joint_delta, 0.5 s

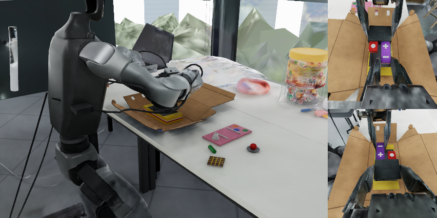R joints -52 -55 44 -1 34 20 60, 275 -50 69, -1 78 -62, 100 0 -1, 56. L joints -47 49 -38 -15 -26 40 -53, 259 18 62, 3 -73 -69, -100 -3 -1, 20. Camera -351 -951 479, 52 77 -37, 83 -56 -1

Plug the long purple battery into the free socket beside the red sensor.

R499503500498504498500484 L506509506500500485492485
